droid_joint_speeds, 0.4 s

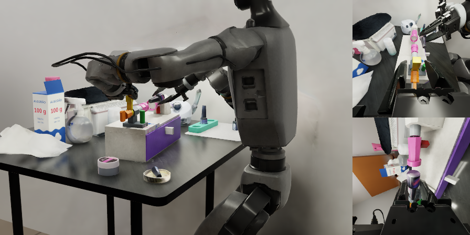R joints -26 -4 52 -30 71 -46 -85, 287 4 150, 80 21 -57, -56 -10 -82, 24. L joints -49 76 -46 12 -58 4 -68, 301 133 173, 17 -88 -44, -98 -19 1, 35. Camera -322 1008 340, 47 -86 -21, -88 -48 1

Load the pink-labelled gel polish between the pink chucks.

[0.01, 0.00, -0.01, -0.01, -0.01, 0.00, 0.00, 1.00, 0.01, 0.01, 0.00, -0.03, 0.00, -0.01, 0.03, 0.94]
